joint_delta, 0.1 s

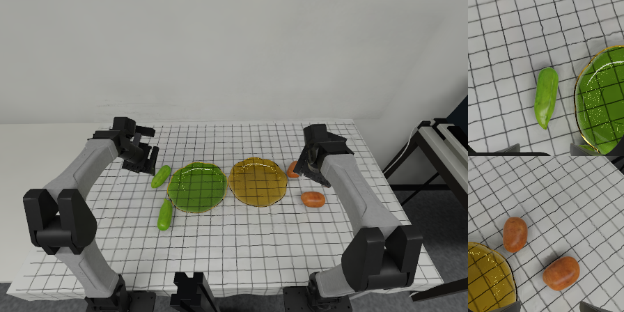R joints 3 86 78 -55 21 32, 331 -324 177, 45 -35 -83, -57 -82 3, 72. L joints -1 106 93 -52 6 12, 407 280 134, 42 -12 -90, -25 -97 1, 62. Camera -94 -44 810, 65 -2 -76, -3 -100 0

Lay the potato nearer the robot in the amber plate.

R465603564407551778500 L485581562466506555499
